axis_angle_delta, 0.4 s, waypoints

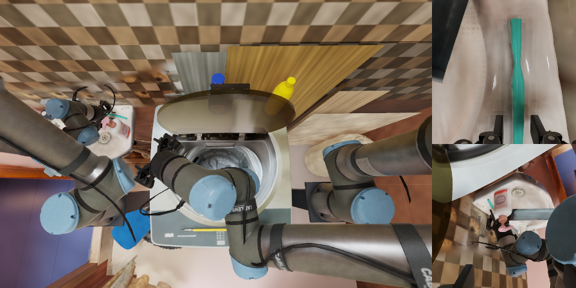R 170 211 252, 38 67 -64, -86 51 2, 88. L 451 561 -113, 32 -5 -94, 92 -21 33, 31. Camera 72 9 761, 24 -1 -97, -2 -100 1

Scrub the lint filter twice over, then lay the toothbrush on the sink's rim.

left position: -1.9 0.7 5.5; rotation: -0.35 -0.08 0.93 0.1; gripper: 5.2
